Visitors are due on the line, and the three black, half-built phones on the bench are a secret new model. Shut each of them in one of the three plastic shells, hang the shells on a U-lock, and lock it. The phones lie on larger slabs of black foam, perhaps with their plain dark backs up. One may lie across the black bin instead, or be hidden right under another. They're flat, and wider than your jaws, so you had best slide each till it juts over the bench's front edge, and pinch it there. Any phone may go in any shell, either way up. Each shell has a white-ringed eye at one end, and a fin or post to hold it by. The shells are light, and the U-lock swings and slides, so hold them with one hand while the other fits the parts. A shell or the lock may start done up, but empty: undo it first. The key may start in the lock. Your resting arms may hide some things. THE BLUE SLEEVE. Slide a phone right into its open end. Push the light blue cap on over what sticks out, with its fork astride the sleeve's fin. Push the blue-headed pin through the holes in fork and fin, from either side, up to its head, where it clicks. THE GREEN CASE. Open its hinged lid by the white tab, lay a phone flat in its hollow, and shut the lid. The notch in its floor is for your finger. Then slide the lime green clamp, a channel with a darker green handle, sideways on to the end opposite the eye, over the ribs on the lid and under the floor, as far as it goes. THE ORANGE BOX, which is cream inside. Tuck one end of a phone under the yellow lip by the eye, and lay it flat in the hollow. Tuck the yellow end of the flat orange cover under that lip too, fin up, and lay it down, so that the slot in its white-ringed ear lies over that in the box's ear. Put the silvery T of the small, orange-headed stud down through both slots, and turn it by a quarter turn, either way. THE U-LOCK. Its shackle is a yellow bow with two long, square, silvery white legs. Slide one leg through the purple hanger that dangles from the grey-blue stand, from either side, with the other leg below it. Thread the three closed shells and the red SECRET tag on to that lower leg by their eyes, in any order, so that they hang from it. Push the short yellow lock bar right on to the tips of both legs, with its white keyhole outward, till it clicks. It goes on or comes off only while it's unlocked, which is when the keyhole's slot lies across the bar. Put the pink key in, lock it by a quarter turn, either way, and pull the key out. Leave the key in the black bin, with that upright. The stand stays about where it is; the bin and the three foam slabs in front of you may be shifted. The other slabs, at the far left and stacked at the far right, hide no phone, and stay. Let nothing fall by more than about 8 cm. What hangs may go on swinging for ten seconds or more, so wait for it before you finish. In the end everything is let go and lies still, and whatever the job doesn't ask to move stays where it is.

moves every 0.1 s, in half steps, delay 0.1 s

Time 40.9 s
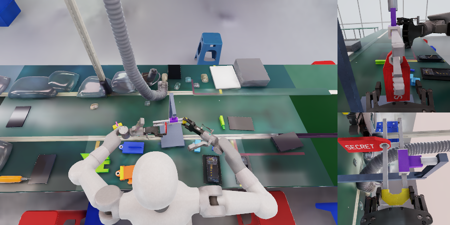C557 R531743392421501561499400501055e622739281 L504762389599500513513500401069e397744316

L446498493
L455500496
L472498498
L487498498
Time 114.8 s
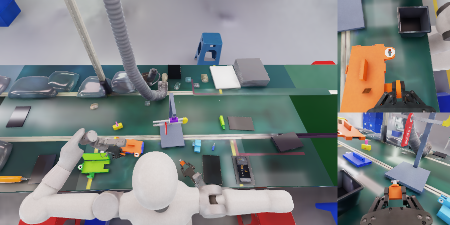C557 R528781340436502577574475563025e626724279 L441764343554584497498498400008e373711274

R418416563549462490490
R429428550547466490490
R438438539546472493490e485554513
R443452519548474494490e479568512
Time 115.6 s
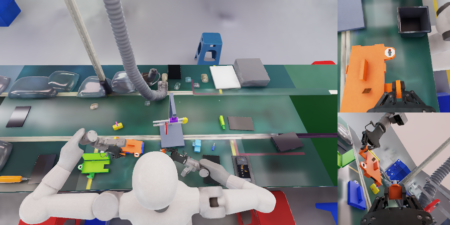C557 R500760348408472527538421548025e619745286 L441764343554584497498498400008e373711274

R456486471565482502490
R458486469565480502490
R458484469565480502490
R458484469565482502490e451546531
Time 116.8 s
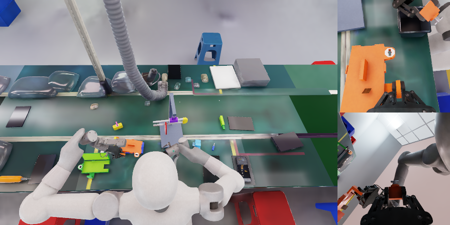C557 R473756325414498448540435435025e594760313 L441764343554584497498498400008e373711274

R457486460566476499490
R459484466565474502490
R461484472563470502490
R462484484561464501490
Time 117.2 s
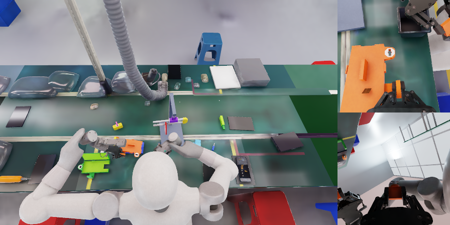C557 R464754318424526440553471420025e586752327 L441764343554584497498498400008e373711274

R463484496558460500490e436392587
R468486511556456498490e428370581
R474490524557454494490
R478494538553454495490
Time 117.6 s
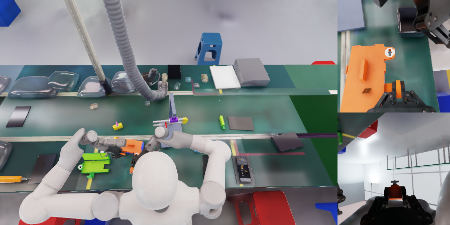C557 R458752318443552436576502434025e572732342 L441764343554584497498498400008e373711274

R481496543549452496490
R493508556543458498490e439358513
R505516567539462499490
R518530584535468498490
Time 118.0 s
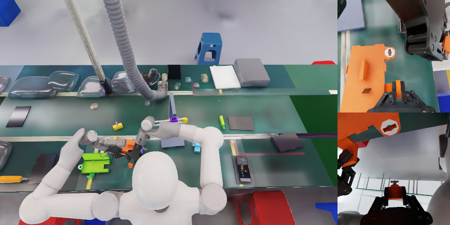C557 R455752327464573441592520467025e557709347 L441764343554584497498498400008e373711274

R523536585531470499490
R524534576527476499490
R520528561520480498490e467456487
R514520540514486498490e474468489
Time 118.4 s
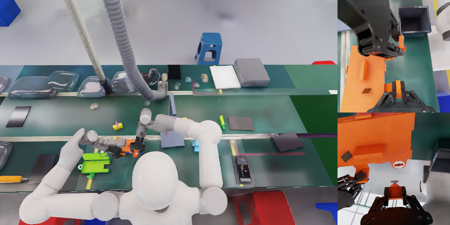C557 R459758341473582450596525489025e550694345 L441764343554584497498498400008e373711274

R510512526510492497490
R503506512
R503504503
Re497492497
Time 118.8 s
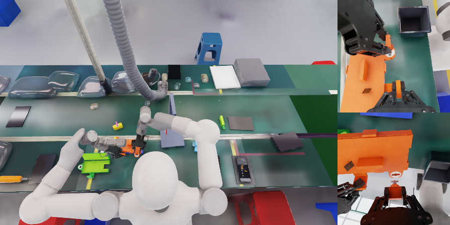C557 R460760347477586454597525498025e547690343 L441764343554584497498498400008e373711274

Re497492497
hold
hold
hold
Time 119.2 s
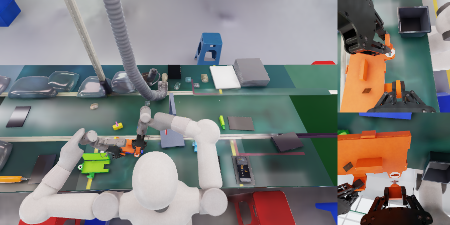C557 R461760348477586454597524498025e546690343 L441764343554584497498498400008e373711274

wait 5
R498506501499500502490
R498512501499500504490
R499514502499502504490e499488496
R501514504e498482492
R504508507
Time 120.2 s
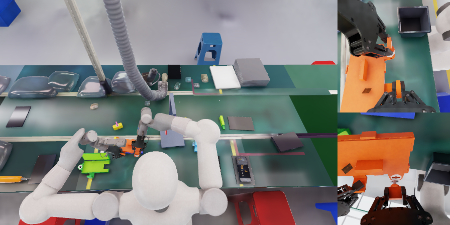C557 R460762347475585453596527498025e546689343 L441764343554584497498498400008e373711274

hold
hold
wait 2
R499498502
R499504502
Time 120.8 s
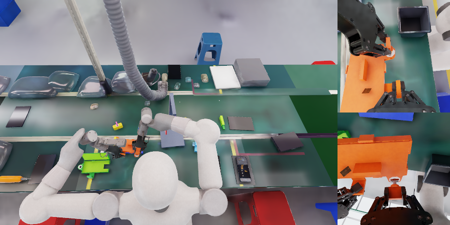C557 R460763348475585454596527498025e546688343 L441764343554584497498498400008e373711274

R498510501
R496516501e491494496
R496518499e489494497
R498516501
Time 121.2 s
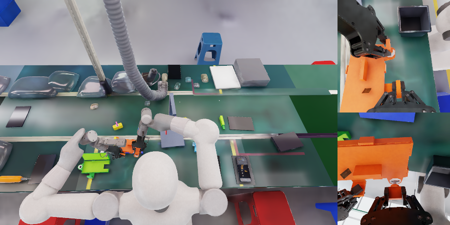C557 R459765348475585453596527497025e545688342 L441764343554584497498497400008e373711274

R498516501
R498510501
R500504500
hold
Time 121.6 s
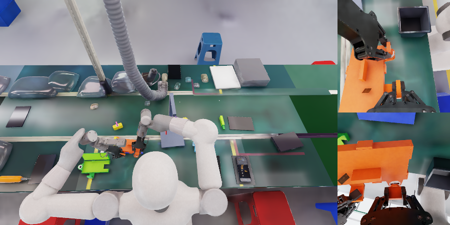C557 R459767348475585454596527498025e544688342 L441764343554584497498497400008e373711274

hold
R498504501
R498504501
R500504500496518501490
R502502499490534501490
R506500500487540500490
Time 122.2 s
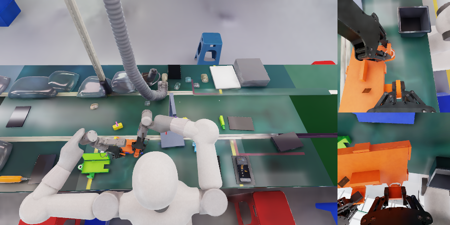C557 R459768348471584454596527489025e546688342 L441764343554584497498497400008e373711274

R504500501489540499490
R504498501489540499490
R506498500489540499490
R506498500489540499490
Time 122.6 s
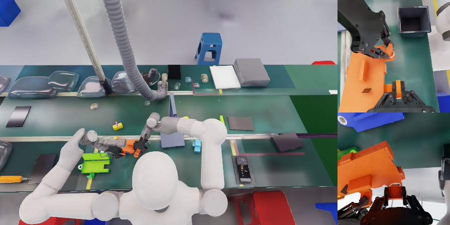C557 R459768347458580458588524459025e554686342 L441764343554584497498497400008e373711274

R506498500489540497490
R504498499489540497490e545504497
R504498499489540499490e547506497
R503498497488540501490
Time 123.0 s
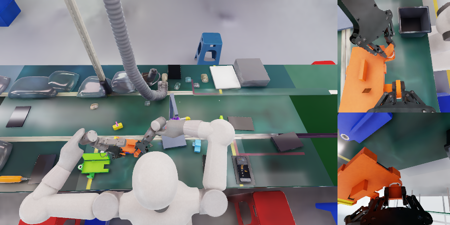C557 R459768348448578466571518432025e562684341 L441764343554584497498498400008e373711274

R503500497489540499490
R503498497489540499490
R503498497489540499490
R503498497489538499490
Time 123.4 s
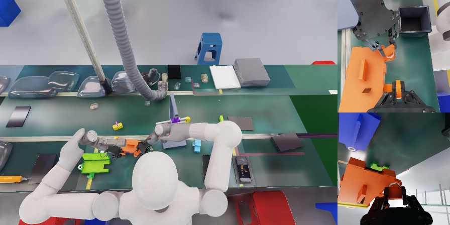C557 R460768347439576477547511413025e569684340 L441764344554584497498498400008e373711274

R503498497489538499490
R503498497489540499490
R503498495489540499490
R503498495489538499490
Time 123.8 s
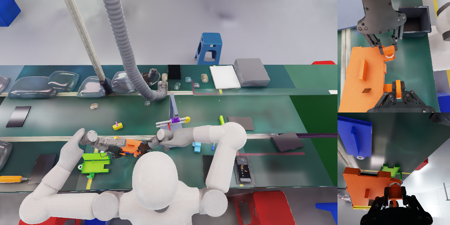C557 R460768347435575490519503402025e574685339 L441764343554584497498498400008e373711274

R501498496489538499490e520522503
R501500498494522500490e513520502
hold
hold
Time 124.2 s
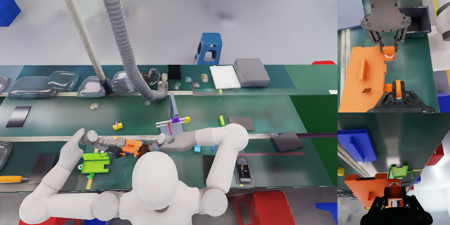C557 R460768347434576499499498400025e577688339 L441764343554584497498498400008e373711274

hold
hold
R500498500500500500514
R500498500500500500511
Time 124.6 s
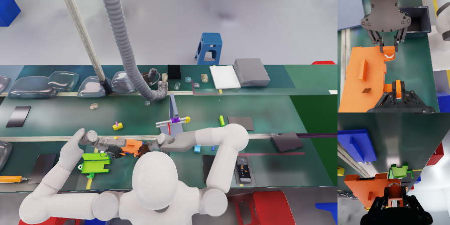C557 R460768347434575499498497400025e577688339 L441764343554584497498498400008e373711274

R500498500500500500508
hold
hold
hold
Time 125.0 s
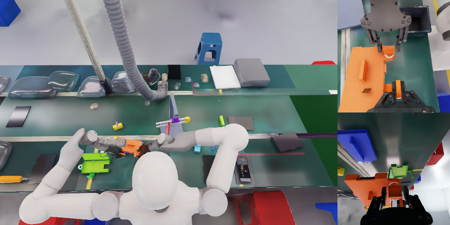C557 R460768347434575499498497400035e578688339 L441764343554584497498498400008e373711274

hold
hold
hold
hold
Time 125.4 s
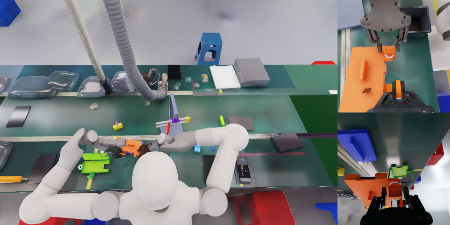C557 R460768347434575499498497400035e578688339 L441764343554584497498498400008e373711274

hold
hold
hold
hold
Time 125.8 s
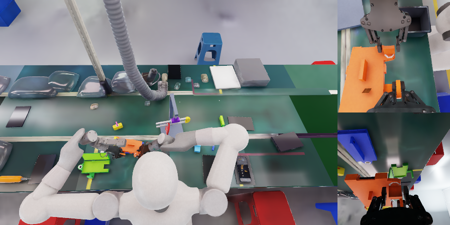C557 R460768347434575499498497400035e578688339 L441764343554584497498498400008e373711274

hold
hold
hold
hold
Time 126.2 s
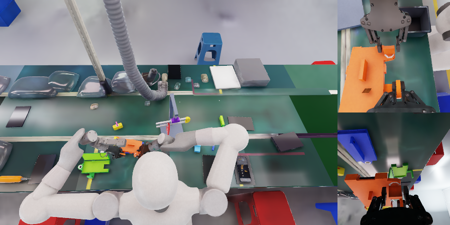C557 R460768347434575499498497400035e578688339 L441764343554584497498498400008e373711274

hold
hold
hold
hold
